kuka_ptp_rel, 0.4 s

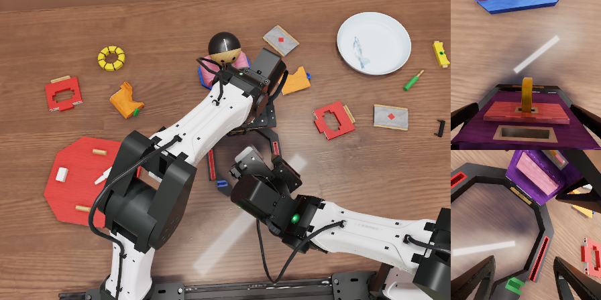R joints 57 89 35 -5 36 5, 262 -32 60, 76 5 -65, 45 -76 47, 59. L joints -37 119 91 -50 -12 -39, 375 15 63, 25 3 -97, 7 -100 -1, 92. Camera 30 52 850, 33 0 -94, -6 -100 -2

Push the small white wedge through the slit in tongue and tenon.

R: GRIP(59.8)
L: PTP_REL {A1 0.09, A2 -4.25, A3 0.23, A4 -5.23, A5 0.69, A6 1.04}
L: GRIP(52.7)
